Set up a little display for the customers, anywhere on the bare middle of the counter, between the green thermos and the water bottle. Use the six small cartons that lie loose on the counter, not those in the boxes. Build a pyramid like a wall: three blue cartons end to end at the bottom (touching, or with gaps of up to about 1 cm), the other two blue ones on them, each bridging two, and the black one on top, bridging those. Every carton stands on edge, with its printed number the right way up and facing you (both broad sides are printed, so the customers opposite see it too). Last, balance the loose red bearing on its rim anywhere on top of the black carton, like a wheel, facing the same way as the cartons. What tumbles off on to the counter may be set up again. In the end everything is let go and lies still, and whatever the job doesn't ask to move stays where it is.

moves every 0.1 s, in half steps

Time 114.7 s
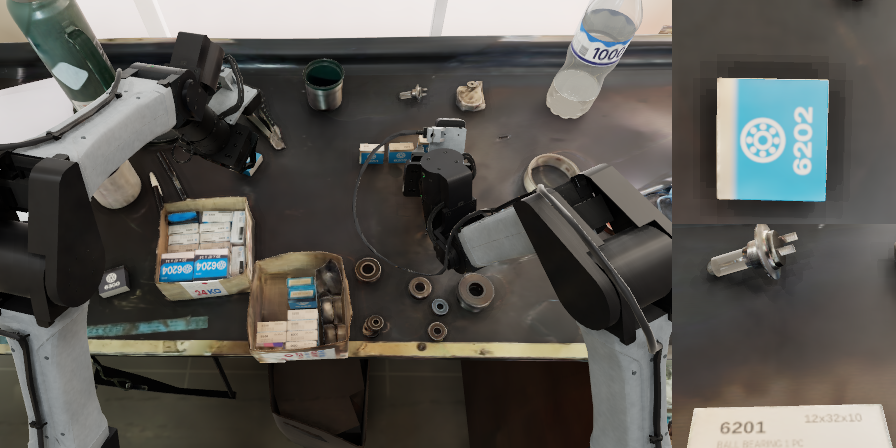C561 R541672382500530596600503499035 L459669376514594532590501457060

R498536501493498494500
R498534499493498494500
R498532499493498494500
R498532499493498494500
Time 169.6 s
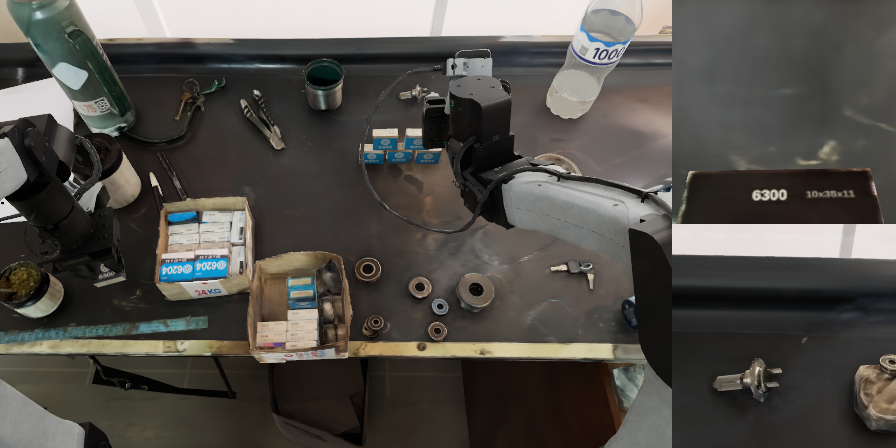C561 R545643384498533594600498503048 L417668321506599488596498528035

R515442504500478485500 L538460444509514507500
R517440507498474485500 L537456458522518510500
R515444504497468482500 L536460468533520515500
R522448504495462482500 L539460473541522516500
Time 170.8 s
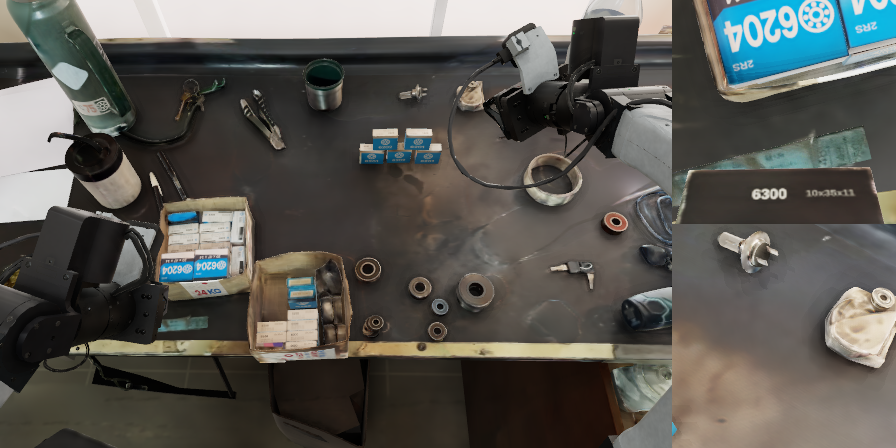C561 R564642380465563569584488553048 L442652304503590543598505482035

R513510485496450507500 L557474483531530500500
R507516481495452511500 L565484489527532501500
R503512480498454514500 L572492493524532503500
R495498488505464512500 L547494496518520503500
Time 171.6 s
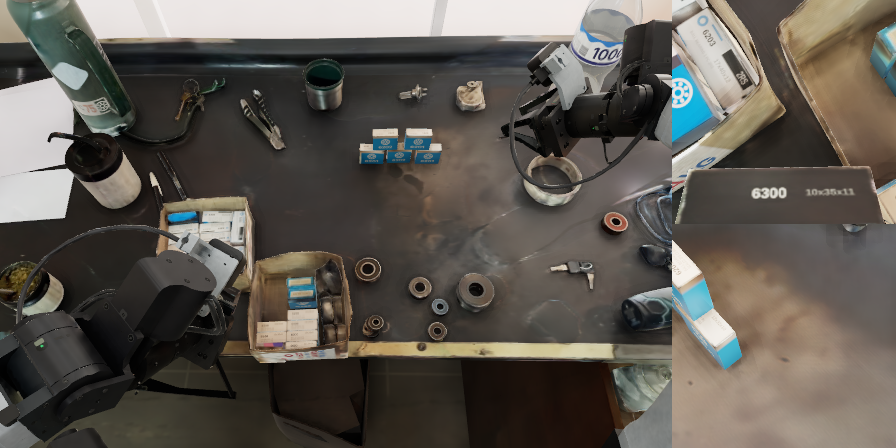C561 R569647373439562550565502576048 L465653305517581556588513455035

R496496493507478512500 L538490534516496502500
R494492492509478513500 L549474549524494496500
R497492489508478515500 L562476559524494496500
R498494493507482512500 L545474546519494497500
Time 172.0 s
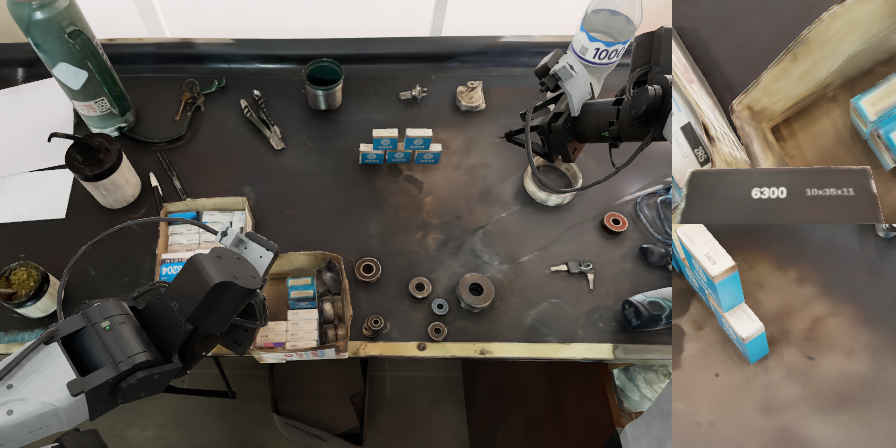C561 R569648371432558545558505581048 L473655311516577561588517455035

R496492493508482515500 L551464549522492494500
R492490492510480515500 L561458556526490489500
R495490488510480517500 L571458565528488489500
R496492493510484515500 L551464549521490491500
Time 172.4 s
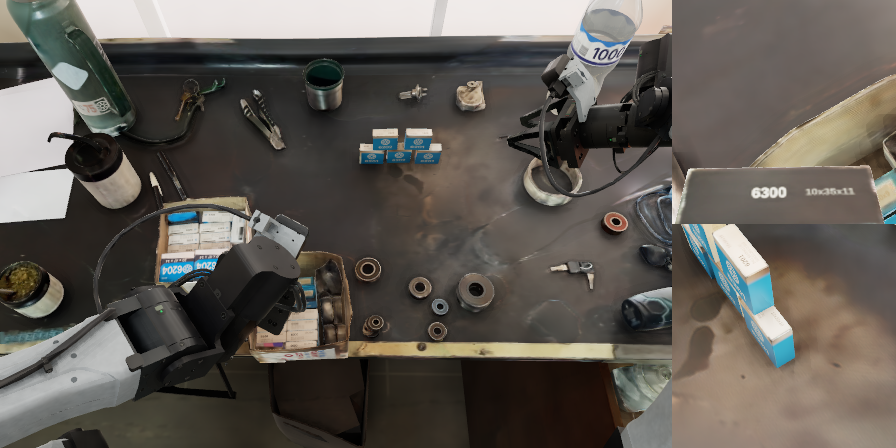C561 R569647369426553541552508585048 L482655319516571568589519459035

R495488495512484516500 L551464549522488489500
R494488492512484516500 L561460556527488487500
R494490490512482518500 L573460564527486485500
R494492492508486515500 L551466547522488489500
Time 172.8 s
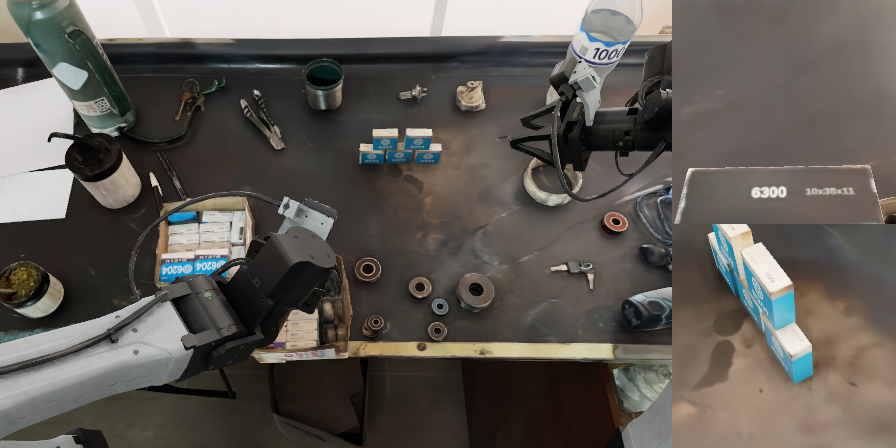C561 R569646367420546538547508588048 L491654327516564575592519464035

R495490495510486515500 L551466549522486489500
R495486495512486516500 L561462556525486486500
R498486493514486518500 L573462566526484482500
R499486496513488514500 L553466548520488487500
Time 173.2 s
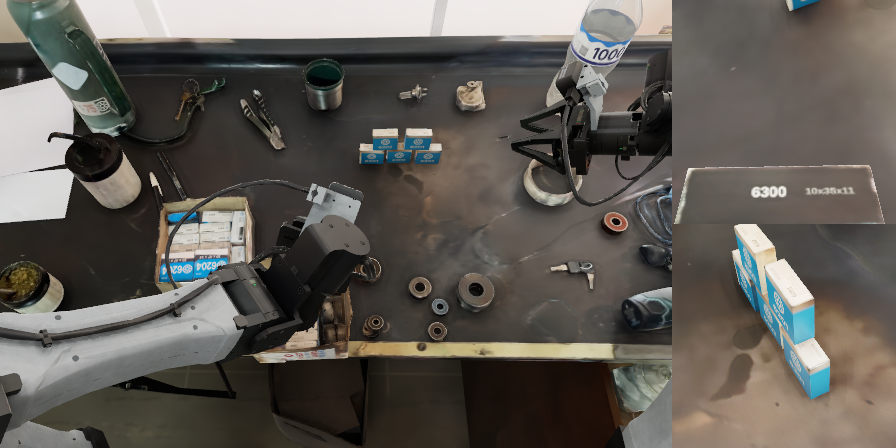C561 R569646366416540536542507591048 L500654335516556581594517470035

R497486495512488516500 L551468547520486487500
R497486495512488516500 L560466554523484484500
R499484496514488518500 L573468564526482480500
R501486498513492514500 L552472546518486486500
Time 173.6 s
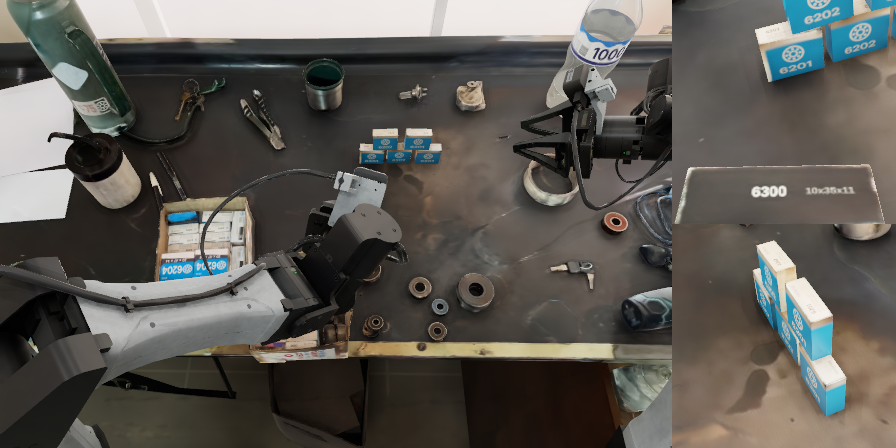C561 R569645364412534533538507592048 L509654343514548587596514477035

R501484498513492514500 L550472545518484486500
R501486496513492514500 L558468553522482481500
R501488496514492516500 L572470564525480478500
R501492498511494513500 L550478545519484484500
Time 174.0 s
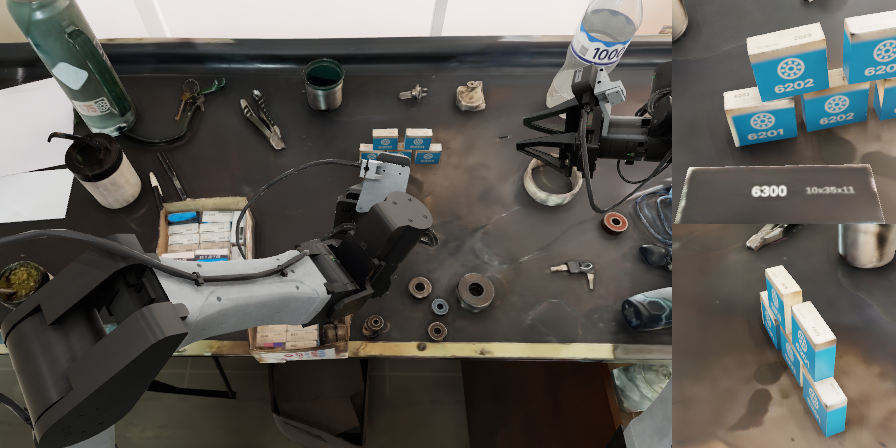C561 R569643364410528533535504594048 L517654351511539591598509485035

R501494496509494513500 L544478543518484486500
R499496496509494513500 L543474545519482484500
R502498494507494512500 L547474548519482484500
R502500494505494512500 L538480542516484486500
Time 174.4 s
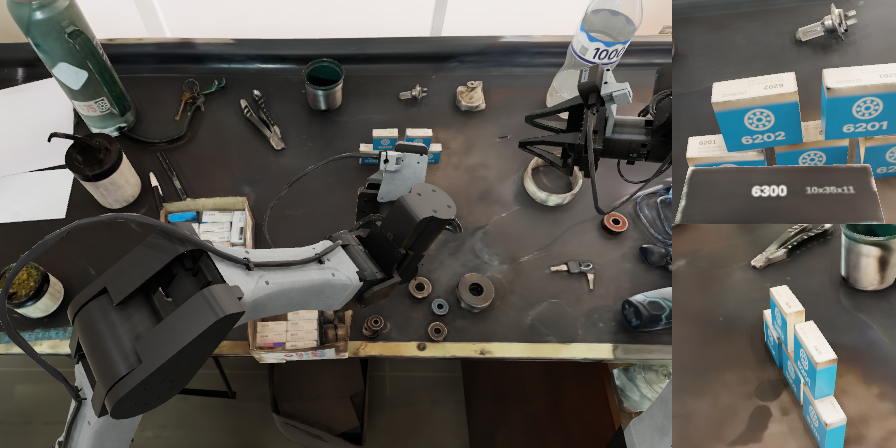C561 R569641363408523532533502594048 L524655359506533594600505492035

R501500496506496510500 L530478533514486487500
R502496501508496508500 L521478531511490491500
R502494501508496508500 L513478527509492490500
R502496499506496508500 L509480527508492492500
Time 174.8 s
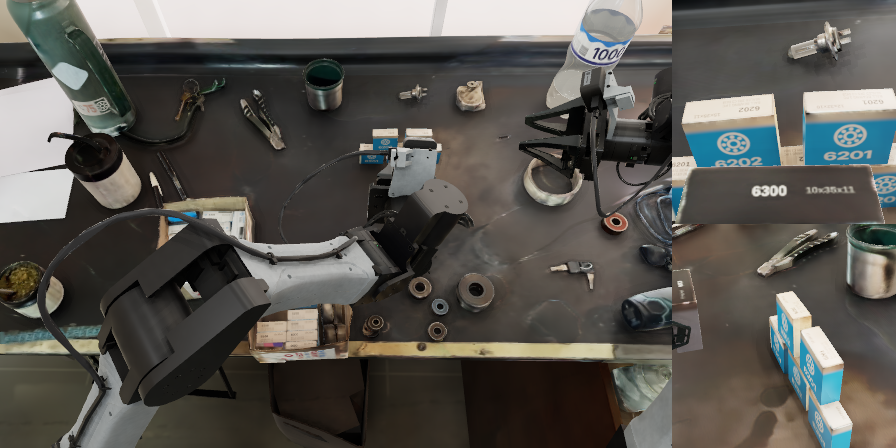C561 R569641363407521531532501595048 L527656362505530595600503494035

R502498501506498508500 L509480525508492492500
R503496503506498508500 L507482527508494494500
R502496501504498509500 L505482528508494494500
R501498496502498509500 L502482530508492494500
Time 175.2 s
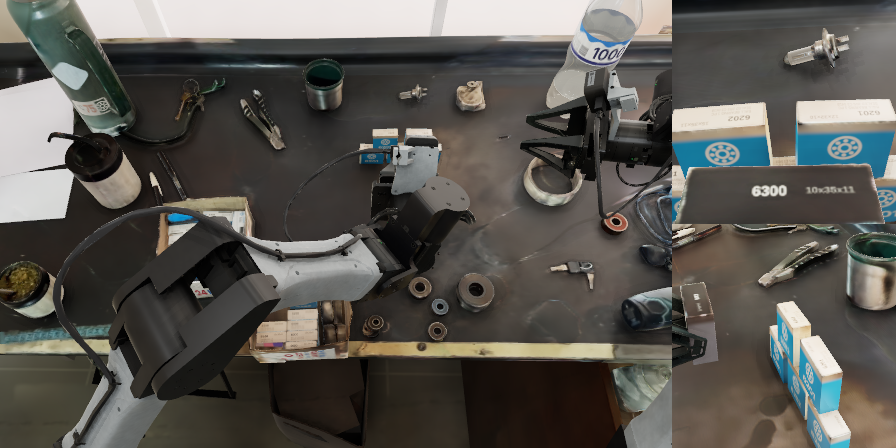C561 R570641363407518531532500595048 L528657364504529596600501496035

R501500498 L504480524505494495500
L503480518505496495500
L503476513505496495500
L503478511505496495500
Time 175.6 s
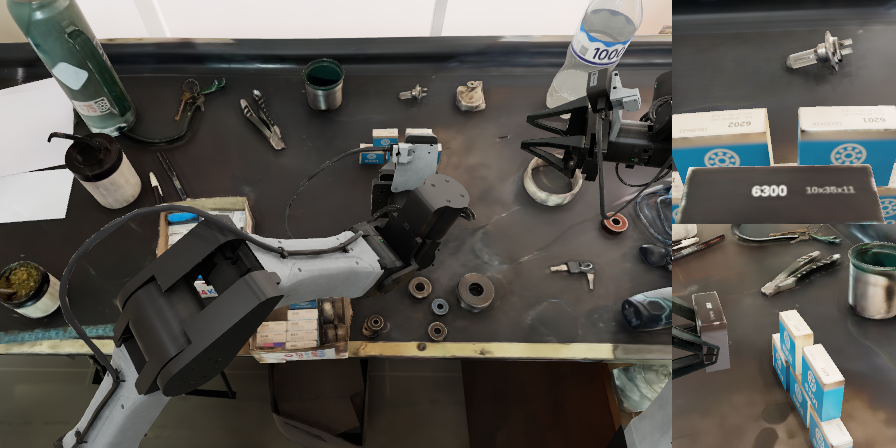C561 R570640363406516531531500595048 L528657365503528596600501496035

L503478511505496495500
L503478511505496495500
L501480511505496497500
L500488508
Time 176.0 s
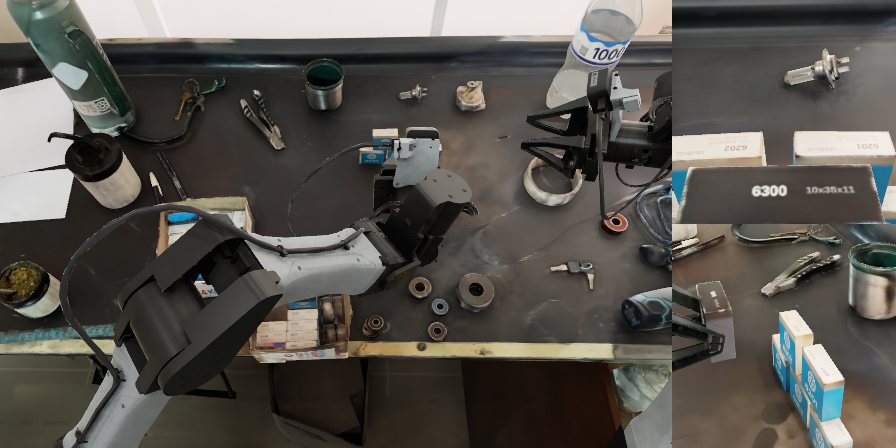C561 R570640363406515531531500595048 L528654366503526596600499497035

L499496504
hold
hold
hold
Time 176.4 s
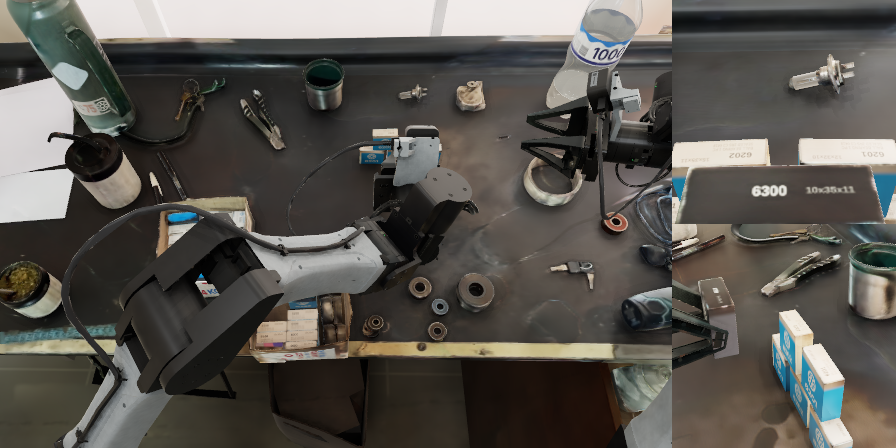C561 R570641363406515531531500595048 L528654367502526597600499498035

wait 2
L501500525
L503502549
L499504548
L498510543
